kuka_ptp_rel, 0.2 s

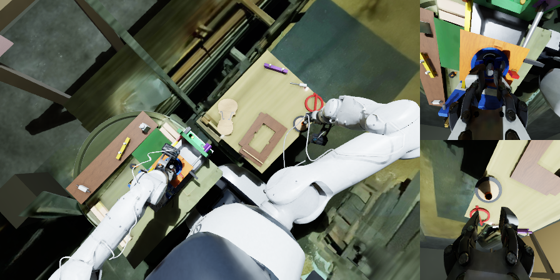R joints -63 29 -9 -98 -125 2 -18, 6 -637 121, 2 -3 -100, 87 50 0, 43. L joints -3 -68 18 -104 7 8 -55, 338 -16 188, 8 -26 -96, -96 -28 0, 17. Camera 231 -151 1132, 7 -8 -99, -73 -68 0

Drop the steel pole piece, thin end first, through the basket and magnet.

R: GRIP(44.5)
L: PTP_REL {A1 0.19, A2 -0.29, A3 0.24, A4 0.00, A5 0.67, A6 0.64, A7 0.03}
L: GRIP(9.3)
